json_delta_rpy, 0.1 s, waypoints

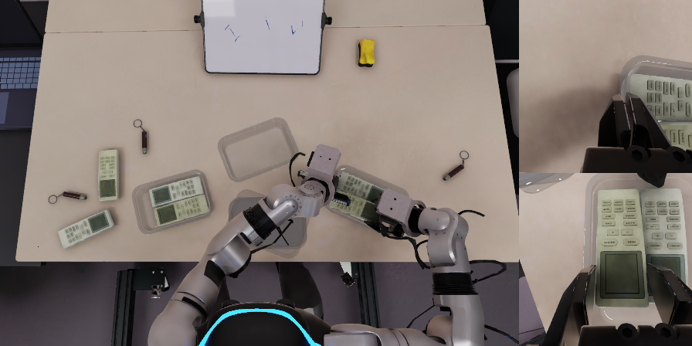R 226 -247 44, 24 55 -80, 91 -42 -2, 43. L 308 -172 32, 40 -48 -78, -39 -86 33, 3. Camera 153 -13 846, 21 1 -98, -2 -100 -2

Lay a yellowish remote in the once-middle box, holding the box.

{"right": {"position": {"x": 0.3, "y": -1.1, "z": -0.6}, "rotation": {"roll": 0.3, "pitch": 0.0, "yaw": 0.1}, "grip": 0.62}, "left": {"position": {"x": -0.2, "y": 0.2, "z": -0.1}, "rotation": {"roll": 0.0, "pitch": -0.1, "yaw": -0.3}, "grip": 0.00}}
